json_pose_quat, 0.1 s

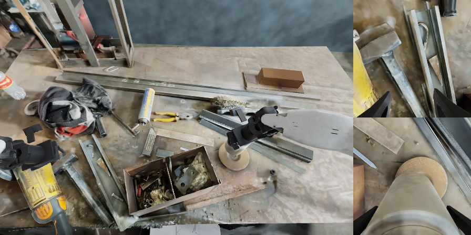R 451 -184 171, 17 8 -98, 37 -93 -2, 77. L 375 503 186, 27 -6 -96, 35 -92 16, 50. Base. Head 0 58. Camera 160 61 807, 53 0 -85, 0 -100 0
{"right": {"position": [0.451, -0.184, 0.171], "rotation": [0.026, -0.978, -0.185, -0.093], "gripper": 0.077}, "left": {"position": [0.375, 0.503, 0.186], "rotation": [0.055, 0.972, 0.188, 0.131], "gripper": 0.050}, "base": [0.000, 0.000, 0.000], "head": [0.000, 1.017]}

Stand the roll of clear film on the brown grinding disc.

{"right": {"position": [0.451, -0.195, 0.159], "rotation": [0.022, -0.980, -0.178, -0.089], "gripper": 0.037}, "base": [0.000, 0.000, -0.001], "head": [0.000, 1.019]}
